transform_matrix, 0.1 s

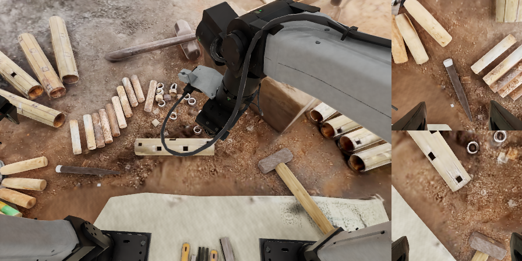R 275 -26 231, 7 13 -99, 85 -53 -2, 84. L 230 457 228, 4 15 -99, 93 -36 -1, 52. Camera 43 13 646, 44 3 -90, 5 -100 -2
right matrix: 0.528 0.847 0.065 0.275 0.836 -0.532 0.135 -0.026 0.149 -0.016 -0.989 0.231; gripper: 0.084
left matrix: 0.354 0.934 0.044 0.230 0.922 -0.356 0.153 0.457 0.158 -0.014 -0.987 0.228; gripper: 0.052

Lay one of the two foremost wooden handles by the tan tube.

right matrix: 0.367 0.929 0.045 0.282 0.923 -0.370 0.109 0.011 0.118 0.001 -0.993 0.209
left matrix: 0.146 0.989 0.007 0.223 0.982 -0.146 0.124 0.483 0.123 -0.012 -0.992 0.201
